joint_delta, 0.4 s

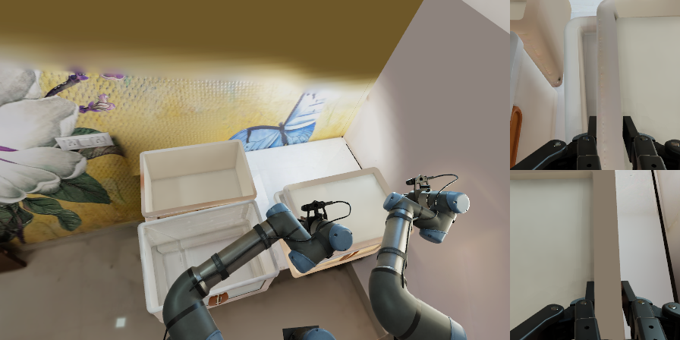R joints -127 -104 -86 -57 113 -44, 528 -814 341, 53 10 -84, 19 -98 1, 26. L joints -150 -140 -28 -89 123 -69, 434 -356 337, 57 10 -81, 19 -98 1, 25. Camera -12 3 1342, 56 -16 -81, -9 -99 13

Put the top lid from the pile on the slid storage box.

R514514520472494514474 L509512516479498510475
